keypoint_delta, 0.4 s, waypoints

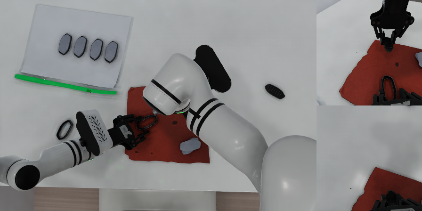R -47 786 72, 0 100 1, 49 1 -87, 21. L -167 819 19, 57 76 30, 47 0 -88, 37. Camera 843, -14 99 9, 99 14 0

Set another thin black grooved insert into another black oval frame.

R488499505502500495497500503 L492507497500491521513492493
